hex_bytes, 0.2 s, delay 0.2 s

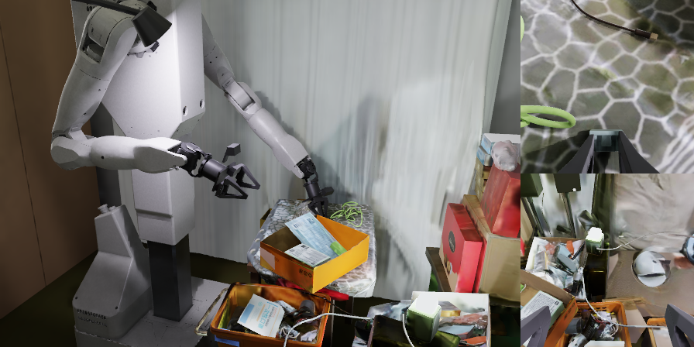R -29 517 1277, 87 36 -35, -36 -2 -93, 89. L 259 856 1816, 31 81 -50, -85 0 -53, 19. Base. Camera 875, 0 34 94, 100 0 0

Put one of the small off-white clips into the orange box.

80080080080080080003092A7D96808338877DAD95800800800
